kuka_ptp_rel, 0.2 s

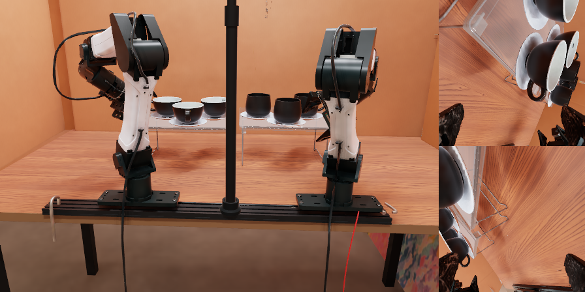R joints -24 56 43 -60 -44 38, 216 -221 186, 49 54 -68, -62 -33 -71, 95. L joints 41 70 57 -69 52 -10, 244 285 223, 58 -54 -61, 44 -42 80, 95. Camera -806 8 443, 95 5 -31, 5 -100 0

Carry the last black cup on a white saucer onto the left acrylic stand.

R: PTP_REL {A1 -7.41, A2 3.52, A3 1.70, A4 -5.54, A5 -2.48, A6 -9.86}
R: GRIP(95.7)
L: PTP_REL {A1 1.89, A2 -0.94, A3 -0.66, A4 -1.65, A5 0.19, A6 1.52}
L: GRIP(96.2)
